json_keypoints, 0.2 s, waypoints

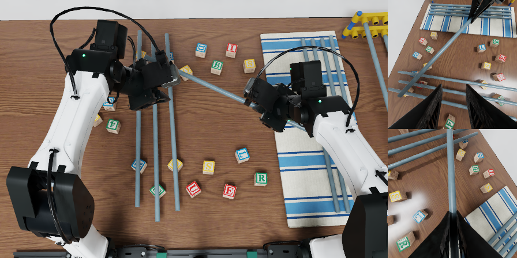R 369 -136 147, 40 44 -81, 87 -46 18, 12. L 382 100 215, 18 -60 -78, -98 -21 -6, 39. Camera 17 31 925, 35 0 -94, -1 -100 0
{"right": {"points": [322.1, -189.3, 243.4, 355.6, -129.0, 143.9, 383.4, -143.6, 149.5]}, "left": {"points": [360.4, 171.6, 308.9, 353.0, 93.9, 213.1, 410.5, 106.1, 216.9]}}

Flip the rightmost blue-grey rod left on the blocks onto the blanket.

{"right": {"points": [307.2, -218.4, 248.7, 356.5, -167.4, 151.4, 371.3, -180.5, 154.2]}, "left": {"points": [325.5, 180.8, 309.3, 332.5, 100.5, 215.4, 386.0, 127.6, 215.5]}}
